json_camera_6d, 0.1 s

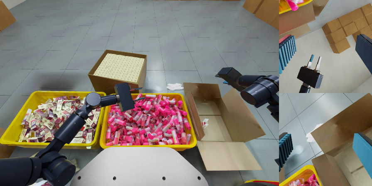R 503 -87 742, 5 -17 98, 80 60 7, 59. L 14 2 768, 85 -18 49, -29 -94 17, 60. Base. Camera 989, 0 -61 -79
{"right": {"position": [0.503, -0.087, 0.742], "rotation": [0.600, -0.783, -0.164, 0.798, 0.598, 0.066], "gripper": 0.059}, "left": {"position": [0.014, 0.002, 0.768], "rotation": [-0.434, 0.286, 0.854, -0.294, -0.941, 0.166], "gripper": 0.060}, "base": [0.000, 0.000, 0.000]}

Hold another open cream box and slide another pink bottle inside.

{"right": {"position": [0.503, -0.087, 0.742], "rotation": [0.599, -0.784, -0.164, 0.799, 0.598, 0.064], "gripper": 0.058}, "left": {"position": [0.014, 0.002, 0.768], "rotation": [-0.434, 0.287, 0.854, -0.294, -0.941, 0.167], "gripper": 0.059}, "base": [0.000, 0.000, 0.000]}
